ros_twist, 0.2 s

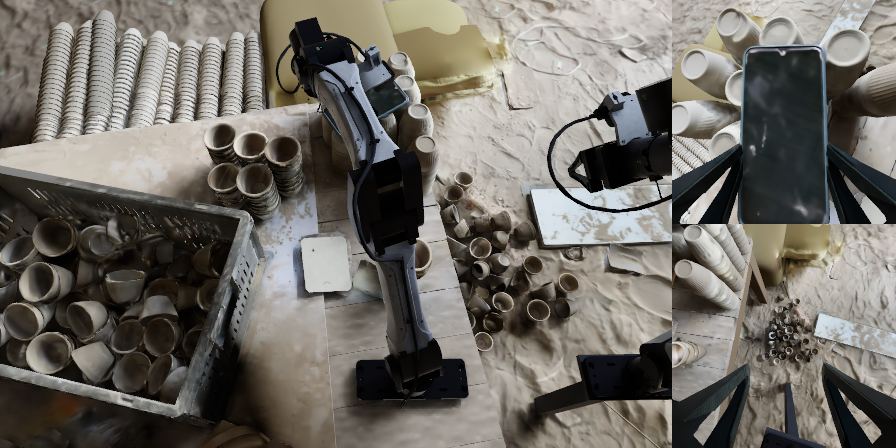R 300 -89 240, 48 15 -87, 31 -95 1, 77. L 492 297 161, 39 -36 -85, -83 -54 -15, 78. Camera -140 333 914, 45 1 -89, -1 -100 -2

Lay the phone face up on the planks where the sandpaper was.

right_twist: {linear: {x: 0.000, y: 0.000, z: 0.000}, angular: {x: 0.00, y: 0.00, z: 0.00}}
right_gripper: {position: 0.078}
left_twist: {linear: {x: -0.013, y: 0.000, z: 0.047}, angular: {x: 0.00, y: 0.01, z: 0.00}}
left_gripper: {position: 0.070}
